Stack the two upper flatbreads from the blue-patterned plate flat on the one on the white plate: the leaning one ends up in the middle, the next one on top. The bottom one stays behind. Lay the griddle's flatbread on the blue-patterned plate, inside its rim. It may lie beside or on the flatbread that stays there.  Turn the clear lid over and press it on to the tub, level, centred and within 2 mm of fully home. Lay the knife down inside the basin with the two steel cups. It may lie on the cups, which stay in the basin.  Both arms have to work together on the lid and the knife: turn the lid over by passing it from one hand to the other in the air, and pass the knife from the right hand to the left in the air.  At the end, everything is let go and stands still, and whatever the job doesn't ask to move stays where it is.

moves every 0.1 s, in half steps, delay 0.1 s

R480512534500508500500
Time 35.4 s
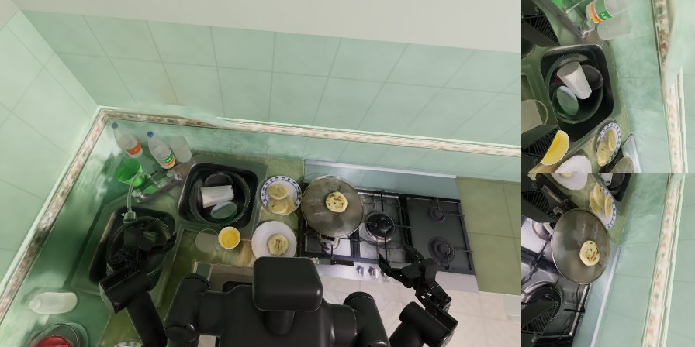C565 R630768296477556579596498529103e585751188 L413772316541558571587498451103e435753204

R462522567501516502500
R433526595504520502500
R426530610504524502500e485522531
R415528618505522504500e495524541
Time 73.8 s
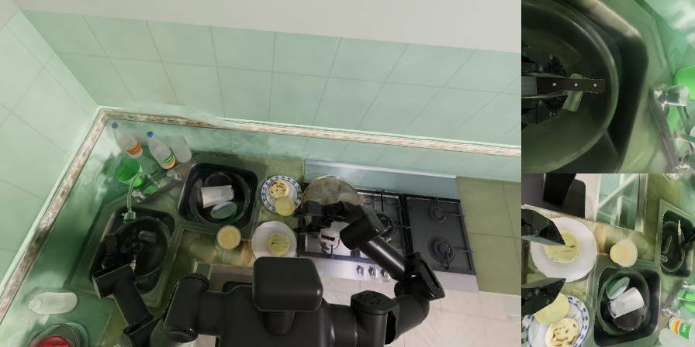C565 R540774319443582503505500600048e628733254 L352836310492582556599499515025e418753221

L498498504
hold
hold
L499526508
L501552519
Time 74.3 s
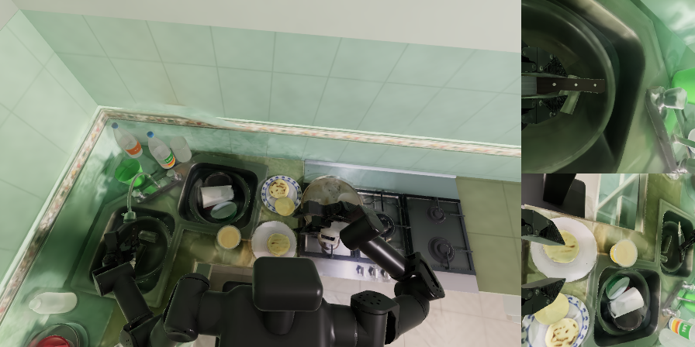C565 R540774319443582503505500600048e628733254 L351837311491582557599500516025e417753224

L508566521
L505566521
L501562512
L500558507
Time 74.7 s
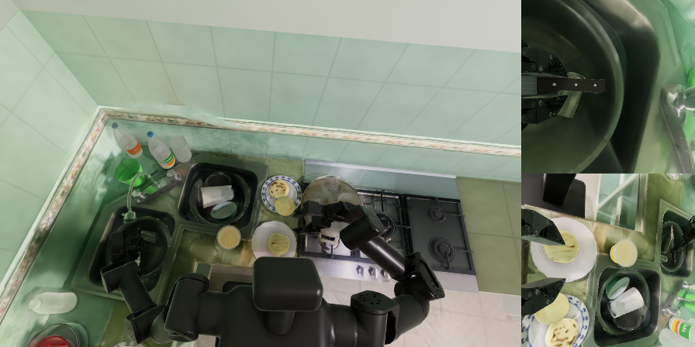C565 R540774319443582503505500600048e628733254 L352850314491582556599500515025e417755232

L500542503
L501526504
L498520504
L498520504
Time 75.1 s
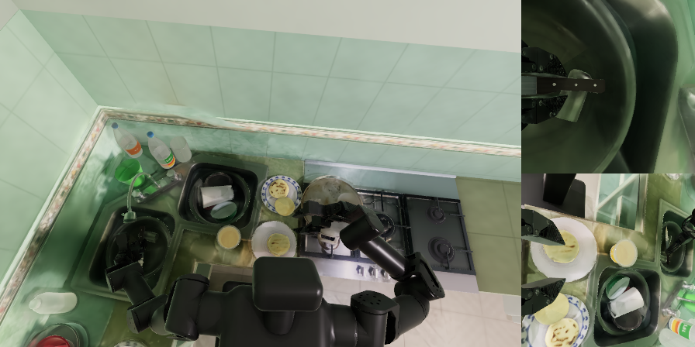C565 R540774319443582503505500600048e628733254 L352858315491582556599500515025e416755239

L500512503500500500514
L500504500500500500511
L500500500500500500509
hold
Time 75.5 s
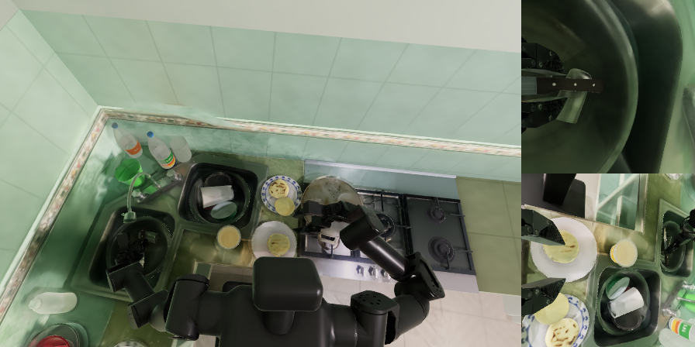C565 R540774319443582503505500600048e628733254 L352860315491582557599500515033e415755242

hold
hold
L501478484
L503456470
L507446455
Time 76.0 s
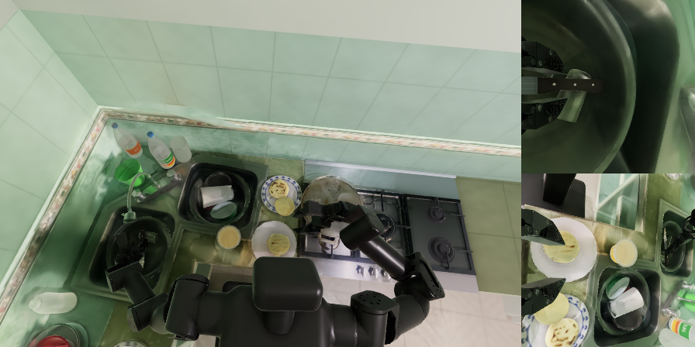C565 R540774319443582503505500600048e628733254 L352857314491582557599500516035e416755237

L511446447
L519432442
L526422437
L531414431
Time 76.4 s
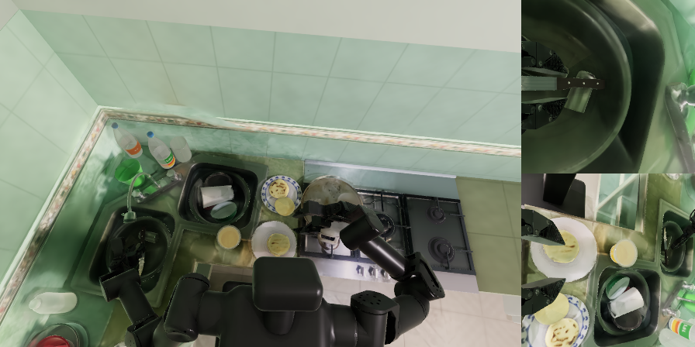C565 R540774319443582503505500600048e628733254 L355844305491582557599500516035e421754220

L535412428
L533420437
L529430445
L515462467
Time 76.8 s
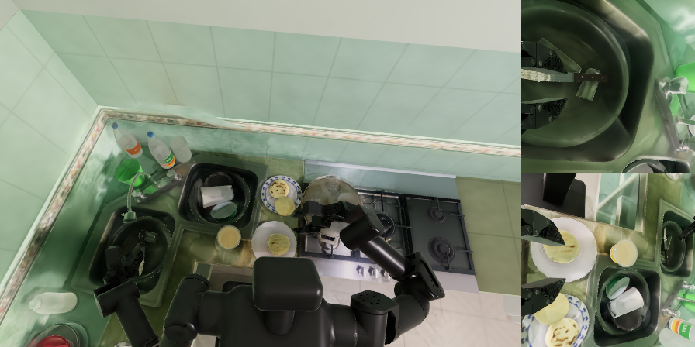C565 R540774319443582503505500600048e628733254 L362827294491582557599500515035e427750204

L504490485
L503500493
L502500496
hold
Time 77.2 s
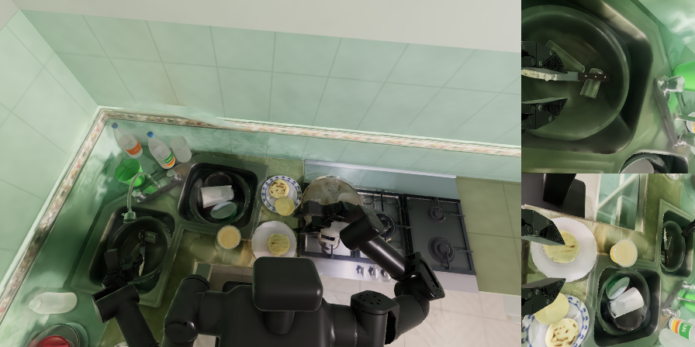C565 R540774319443582503505500600048e628733254 L363823291491582556599500515035e429748200

hold
hold
hold
hold
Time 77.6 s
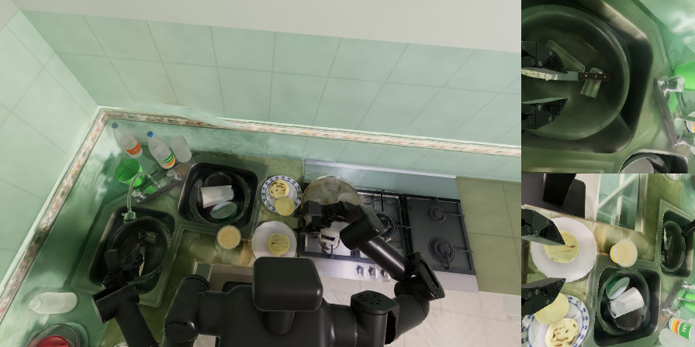C565 R540774319443582503505500600048e628733254 L363823291491582557599500515035e429748200

hold
hold
hold
hold
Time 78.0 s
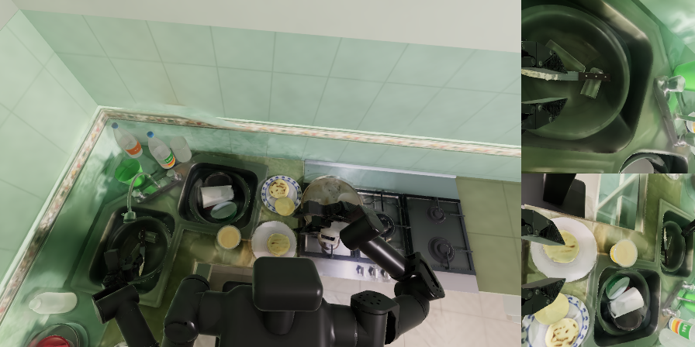C565 R540774319443582503505500600048e628733254 L363823291491582557599500515035e429748200

hold
hold
hold
hold
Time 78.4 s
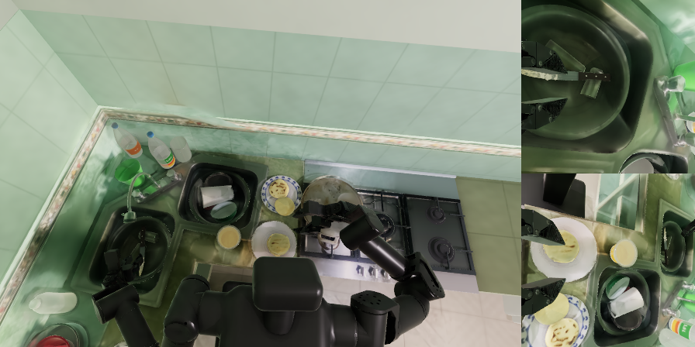C565 R540774319443582503505500600048e628733254 L363823291491582557599500515035e429748200

done
